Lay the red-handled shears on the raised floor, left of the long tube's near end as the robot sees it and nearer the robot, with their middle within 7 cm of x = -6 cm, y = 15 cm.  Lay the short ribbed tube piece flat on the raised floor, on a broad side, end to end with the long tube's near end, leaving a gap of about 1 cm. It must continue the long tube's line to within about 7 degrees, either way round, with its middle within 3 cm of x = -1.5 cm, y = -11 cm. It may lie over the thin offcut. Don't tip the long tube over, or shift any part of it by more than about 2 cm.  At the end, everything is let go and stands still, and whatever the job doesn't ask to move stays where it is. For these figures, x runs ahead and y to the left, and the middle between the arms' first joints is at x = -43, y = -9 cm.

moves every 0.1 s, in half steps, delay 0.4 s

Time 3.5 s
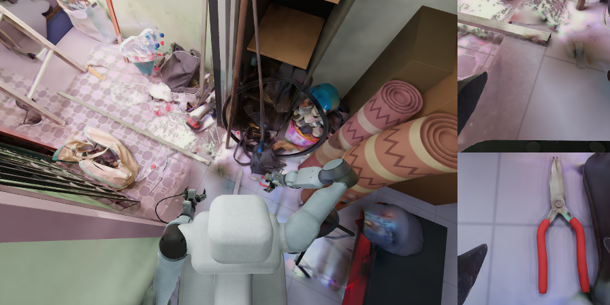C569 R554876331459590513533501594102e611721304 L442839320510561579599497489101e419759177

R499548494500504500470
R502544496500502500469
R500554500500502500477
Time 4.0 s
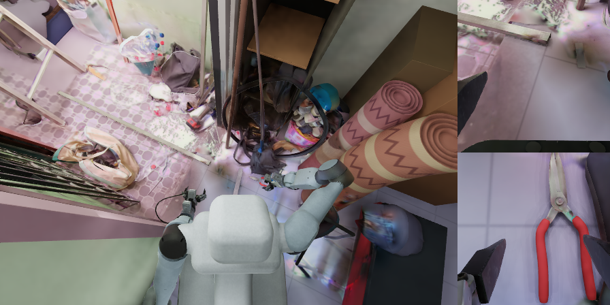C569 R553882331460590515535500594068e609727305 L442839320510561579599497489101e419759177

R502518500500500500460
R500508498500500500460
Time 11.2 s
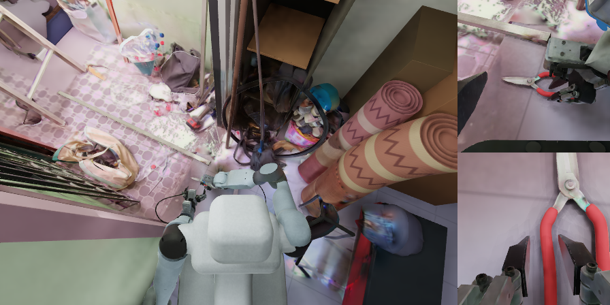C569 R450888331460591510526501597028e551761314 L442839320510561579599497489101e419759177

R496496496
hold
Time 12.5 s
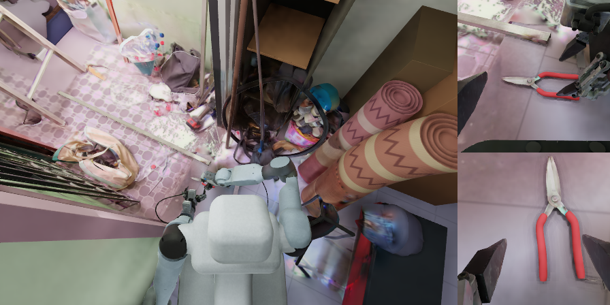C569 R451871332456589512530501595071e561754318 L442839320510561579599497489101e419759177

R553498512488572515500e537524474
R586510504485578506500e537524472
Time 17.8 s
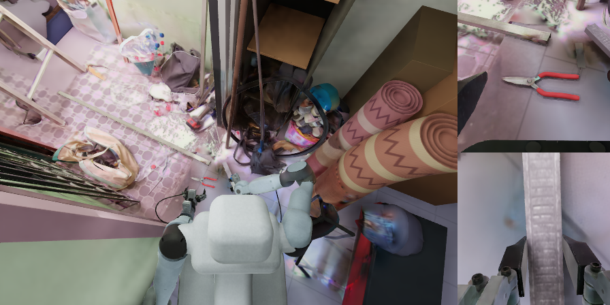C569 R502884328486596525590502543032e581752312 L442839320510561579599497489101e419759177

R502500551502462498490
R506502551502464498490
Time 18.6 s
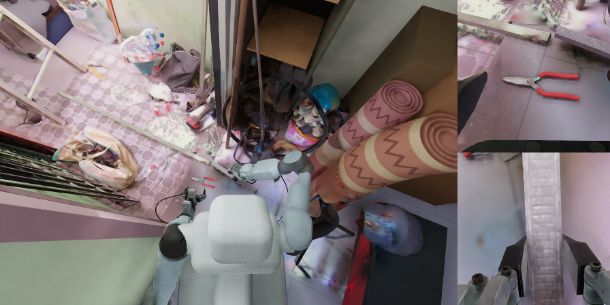C569 R501884345474596512549502587032e574739322 L442839320510561579599497489101e419759177

R500526496
R500514500
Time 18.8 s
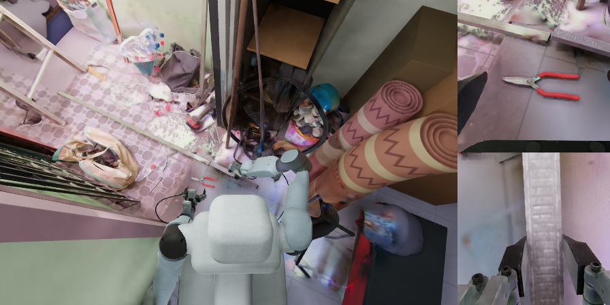C569 R501887349474596512544501590032e571740322 L442839320510561579599497489101e419759177

R498506500500500502529
R498502500500500502528
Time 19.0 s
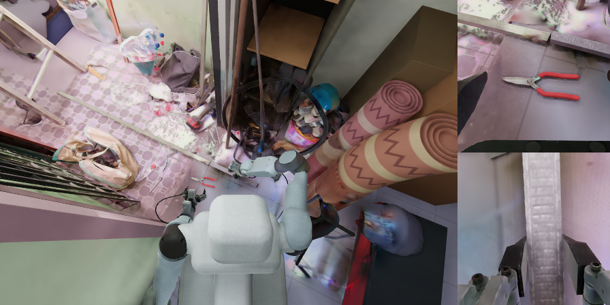C569 R502890349475596512543500590032e571743322 L442839320510561579599497489101e419759177

R498502500500500500524
R500502498500500500508
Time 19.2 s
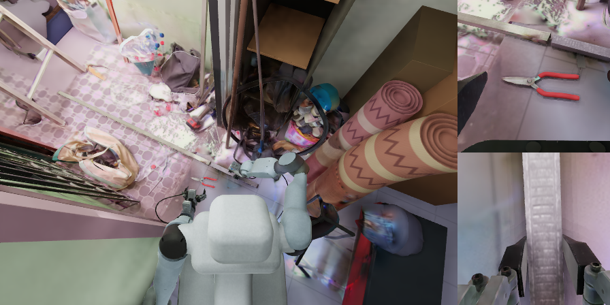C569 R502892349475596512543500590032e570744321 L442839320510561579599497489101e419759177

hold
hold
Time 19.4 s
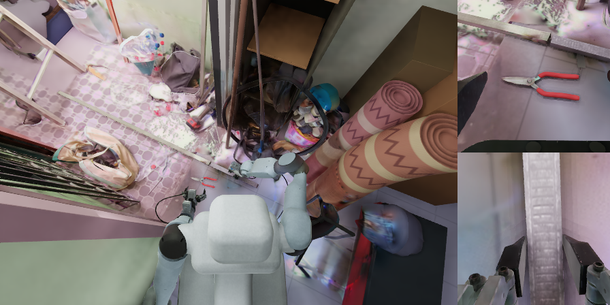C569 R502892349474596512543500590043e570745321 L442839320510561579599497489101e419759177

hold
hold
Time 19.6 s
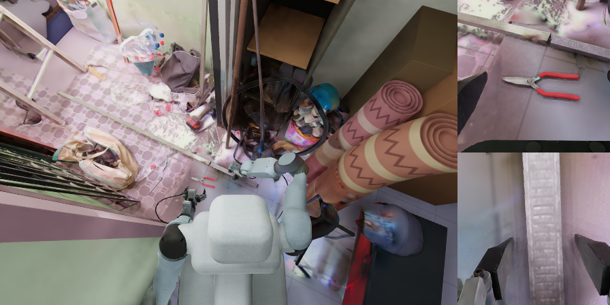C569 R502892349474596512543500590058e570745321 L442839320510561579599497489101e419759177

R500476500
R500450500
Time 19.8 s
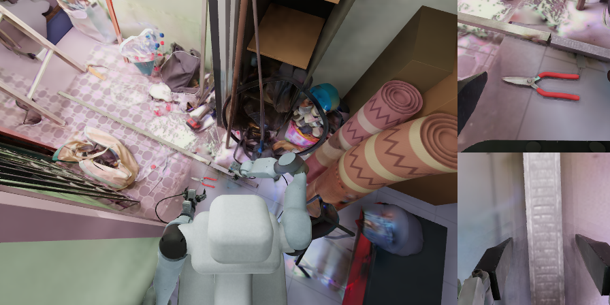C569 R502892349474596512543500590059e571744321 L442839320510561579599497489101e419759177

R502416500
R506394497
R513390491
R518394486
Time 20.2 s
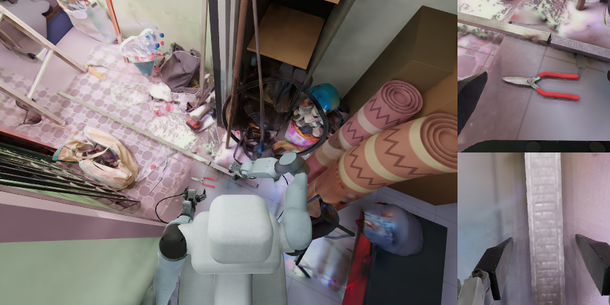C569 R503888349475596512543500590059e573741321 L442839320510561579599497489101e419759177

R510438487
R499478494e502478504
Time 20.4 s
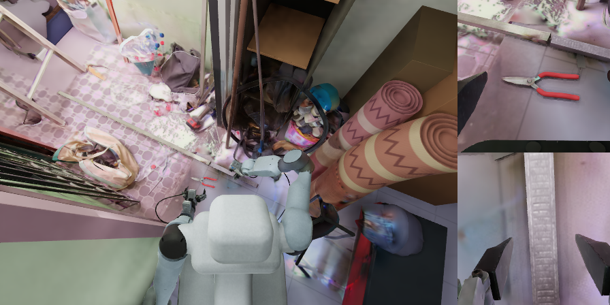C569 R504878349475596512544500590059e578734322 L442839320510561579599497489101e419759177

R496496496e491490505
hold
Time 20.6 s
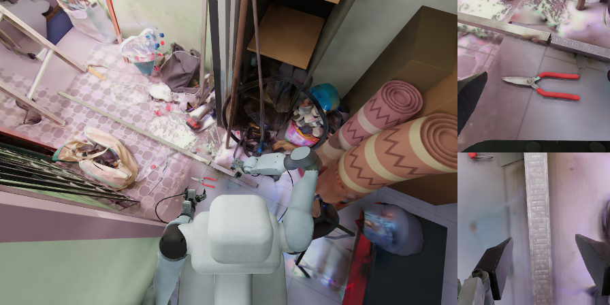C569 R507868348475596512544500590059e583728322 L442839320510561579599497489101e419759177

hold
hold
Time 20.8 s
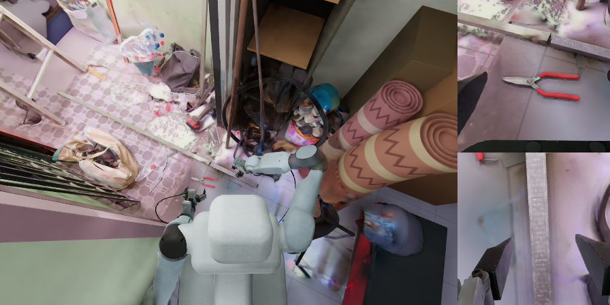C569 R506865347474596512544501590059e585724322 L442839320510561579599497489101e419759177

hold
hold
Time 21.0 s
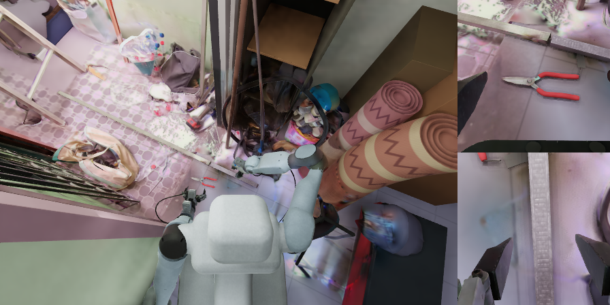C569 R506865347474596512543500590059e584724323 L442839320510561579599497489101e419759177

hold
hold
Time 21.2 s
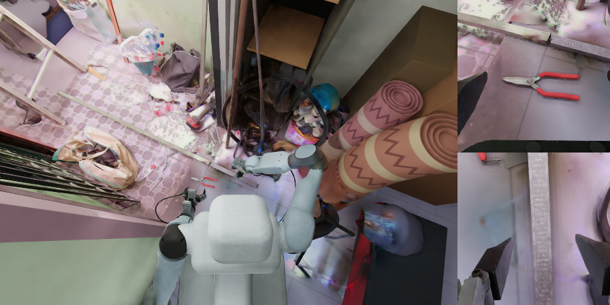C569 R506865347474596512543500590059e584724323 L442839320510561579599497489101e419759177

hold
hold
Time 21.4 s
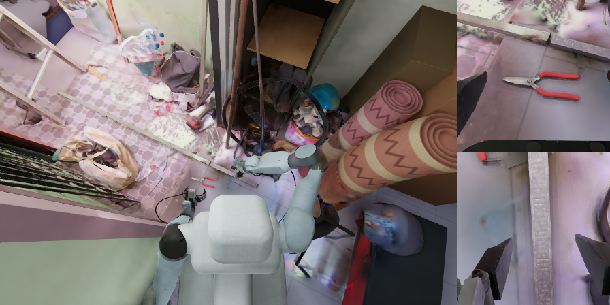C569 R506865347474596512543500590059e584724323 L442839320510561579599497489101e419759177

hold
hold
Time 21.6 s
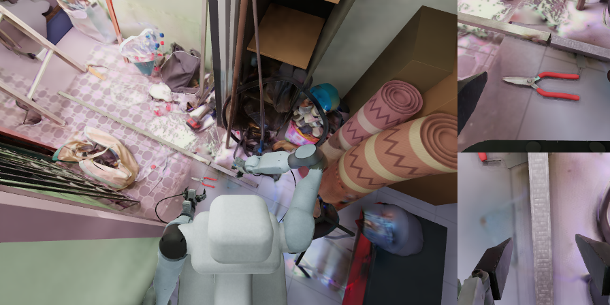C569 R506865347474596512543500590059e584724323 L442839320510561579599497489101e419759177

hold
hold
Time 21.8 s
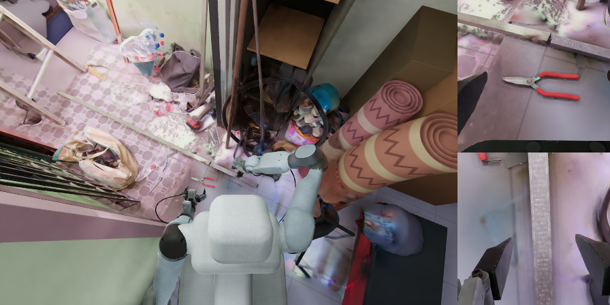C569 R506865347474596512543500590059e584723323 L442839320510561579599497489101e419759177

hold
hold
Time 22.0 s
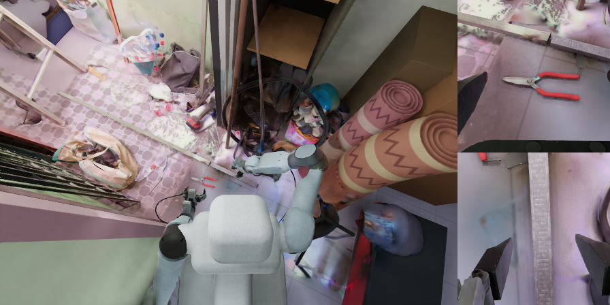C569 R506865347474596512543500590059e584723323 L442839320510561579599497489101e419759177

done
